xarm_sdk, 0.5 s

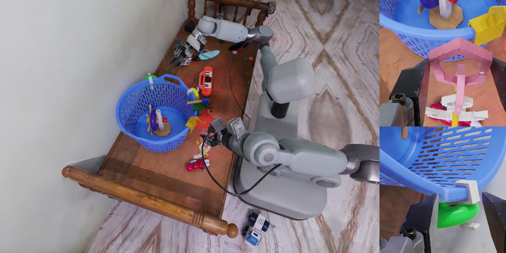R 627 -207 361, 52 63 -58, 61 20 76, 32. L 298 251 477, 62 -38 -69, -54 -84 -2, 42. Camera 241 638 1180, 16 -49 -86, -95 -31 0
right.set_servo_cartesian([627.5, -206.7, 361.1, 127.2, -16.5, 128.5])
right.set_gripper_position(268)
left.set_servo_cartesian([298.1, 251.5, 476.8, -178.5, -46.4, -33.7])
left.set_gripper_position(349)

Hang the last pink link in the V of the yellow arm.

right.set_servo_cartesian([629.5, -236.3, 299.0, 133.0, -2.6, 130.7])
right.set_gripper_position(267)
left.set_servo_cartesian([295.6, 239.3, 422.7, -176.9, -43.7, -34.3])
left.set_gripper_position(0)
